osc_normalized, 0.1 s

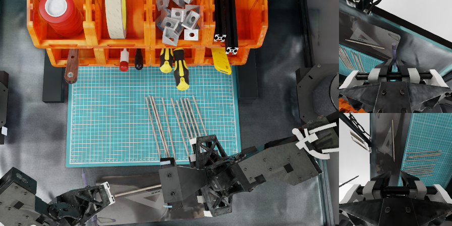R -179 -83 113, -4 25 -97, 99 16 0, 30. L -228 159 61, 7 -14 -99, -36 92 -15, 7. Camera -167 8 791, 19 -5 -98, -3 -100 5

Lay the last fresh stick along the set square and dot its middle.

[0.002, 0.002, -0.001, 0.000, 0.000, 0.000, -0.08, -0.007, 0.027, -0.019, 0.060, -0.078, -0.054, 1.00]
